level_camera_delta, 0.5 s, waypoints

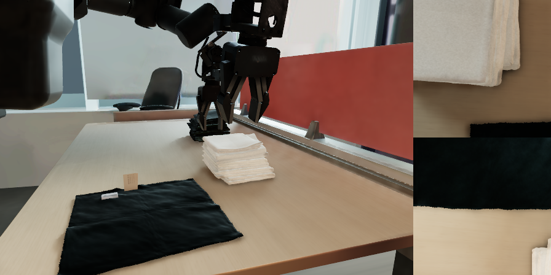R 62 69 494, -9 98 20, 93 2 36, 46. L 17 151 830, -1 100 -7, -96 -3 -28, 45. Camera 296, 0 22 98, 100 0 0

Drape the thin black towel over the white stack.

R500526497500501500501 L483502477497499495501
